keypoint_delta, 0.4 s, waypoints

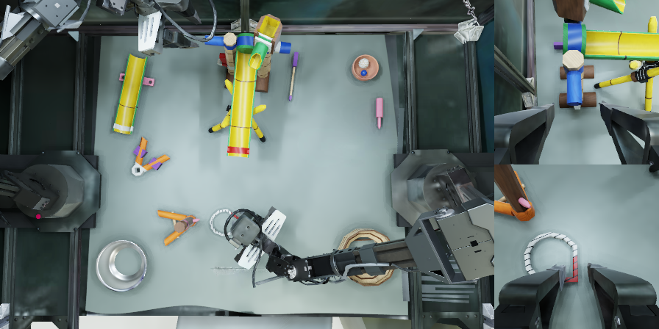R -18 833 -75, -57 70 42, 59 0 81, 22. L -103 636 314, 66 75 -5, -12 4 -99, 42. Camera 854, 0 100 7, 100 0 0

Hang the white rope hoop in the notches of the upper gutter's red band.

R491511505502499503496499496 L500500500500500504499500495
